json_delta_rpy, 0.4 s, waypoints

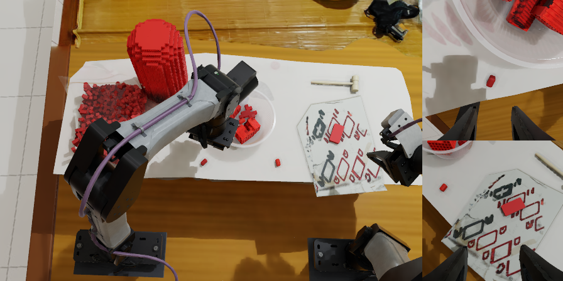R 210 -287 174, 44 47 -77, 72 -70 -1, 41. L 243 71 101, -5 6 -100, -33 -94 -4, 28. Camera -47 50 933, 33 2 -94, 4 -100 -1

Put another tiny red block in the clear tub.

{"right": {"position": {"x": -0.2, "y": 0.0, "z": -0.1}}, "left": {"position": {"x": -9.2, "y": 6.6, "z": -9.3}, "rotation": {"roll": -2.5, "pitch": -2.1, "yaw": -20.8}, "grip": 0.34}}
